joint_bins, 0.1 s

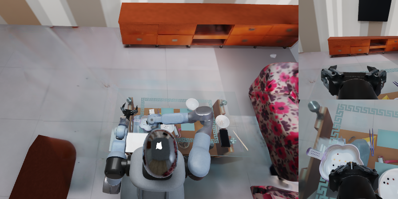R joints 17 71 -79 102 140 -5 68, 420 29 17, 29 5 -95, 17 -98 0, 5. L joints 74 -80 -31 -116 -9 25 6, 537 205 147, 95 -16 -28, -16 -99 0, 103. Camera -97 42 1384, 48 1 -88, 3 -100 1

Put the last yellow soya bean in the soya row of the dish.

128 128 128 127 128 128 128 51 128 128 128 128 128 128 128 255
